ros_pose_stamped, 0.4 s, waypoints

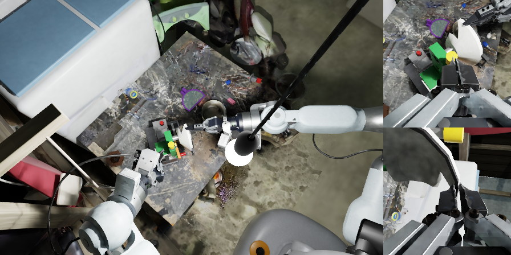R 638 -203 307, 81 56 -19, 13 15 98, 5. L 650 -82 378, 13 -73 -67, -98 -17 0, 0. Camera 483 17 1099, 17 -28 -94, -85 -53 0
right_pose: {position: {x: 0.6383, y: -0.2032, z: 0.3071}, orientation: {x: 0.343, y: 0.691, z: 0.556, w: 0.308}}
right_gripper: {position: 0.0053}
left_pose: {position: {x: 0.6496, y: -0.0815, z: 0.3778}, orientation: {x: 0.699, y: -0.588, z: 0.312, w: 0.259}}
left_gripper: {position: 0.0000}

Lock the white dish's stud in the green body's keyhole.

right_pose: {position: {x: 0.6480, y: -0.1900, z: 0.3068}, orientation: {x: 0.342, y: 0.693, z: 0.555, w: 0.308}}
right_gripper: {position: 0.0000}
left_pose: {position: {x: 0.6496, y: -0.0815, z: 0.3779}, orientation: {x: 0.700, y: -0.588, z: 0.313, w: 0.259}}
